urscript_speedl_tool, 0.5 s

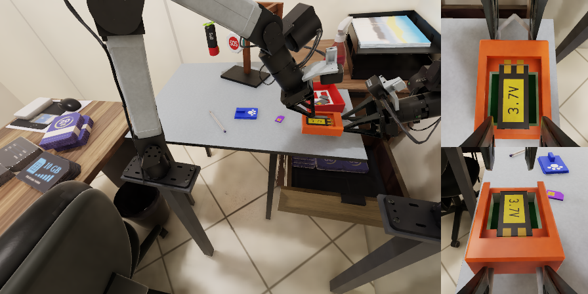R 284 383 399, -88 41 23, 25 0 97, 40. L 187 340 422, 56 82 -14, -24 0 -97, 34. Camera 438, -10 73 68, 99 14 0

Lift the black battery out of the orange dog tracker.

speedl(in_tool([0.000, 0.000, 0.000, 0.00, 0.00, 0.00]), a=5) # right
rq_move(255) # right
speedl(in_tool([-0.001, 0.001, 0.004, 0.04, -0.01, 0.03]), a=5) # left
rq_move(165) # left
